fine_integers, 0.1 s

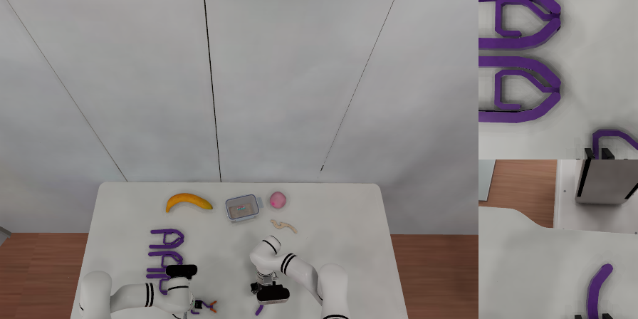R 278 -121 33, -20 -2 -98, -10 99 0, 27. L 232 132 25, 0 0 -100, 1 -100 0, 15. Camera 67 -22 1351, 50 -1 -87, -1 -100 1
27754,-12143,3275,1486,-29315,211,2726,23222,13241,2527,-31375,-91,-71,1489

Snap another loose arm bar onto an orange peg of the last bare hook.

27457,-11915,2009,1505,-29294,140,2606,23385,13008,1342,-31400,-179,-27,1491
